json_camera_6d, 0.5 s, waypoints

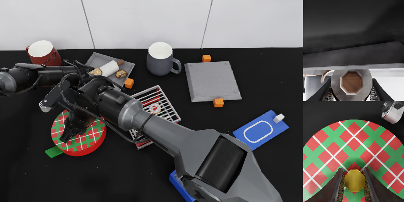R -202 61 628, -44 32 84, 45 -73 52, 20. L -190 -86 771, 63 -11 77, -63 -64 43, 41. Camera 628, 0 -56 -83
{"right": {"position": [-0.202, 0.061, 0.628], "rotation": [-0.779, -0.601, -0.179, 0.445, -0.731, 0.517], "gripper": 0.020}, "left": {"position": [-0.190, -0.086, 0.771], "rotation": [-0.445, 0.758, 0.477, -0.635, -0.642, 0.429], "gripper": 0.041}}

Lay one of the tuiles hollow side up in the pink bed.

{"right": {"position": [-0.201, 0.079, 0.654], "rotation": [-0.787, -0.594, -0.165, 0.443, -0.731, 0.519], "gripper": 0.000}, "left": {"position": [-0.190, -0.086, 0.771], "rotation": [-0.445, 0.758, 0.477, -0.635, -0.642, 0.429], "gripper": 0.039}}
